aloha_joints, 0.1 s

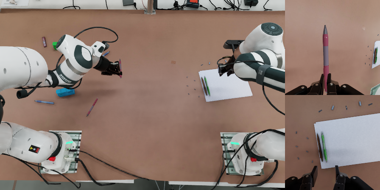R joints 9 -22 12 -153 6 131 16, 362 -390 206, -1 0 -100, -1 -100 0, 39. L joints -18 -1 -15 -145 -66 146 15, 384 183 163, -1 -59 -81, 13 -80 59, 9. Camera -38 56 1038, 32 0 -95, 0 -100 0
[-0.308, -0.012, -0.267, -2.524, -1.154, 2.555, 0.269, 0.10, 0.152, -0.391, 0.207, -2.679, 0.101, 2.292, 0.283, 0.44]

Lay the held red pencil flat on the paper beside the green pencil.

[-0.322, 0.118, -0.277, -2.425, -1.457, 2.503, 0.564, 0.00, 0.156, -0.365, 0.222, -2.658, 0.101, 2.298, 0.304, 0.45]
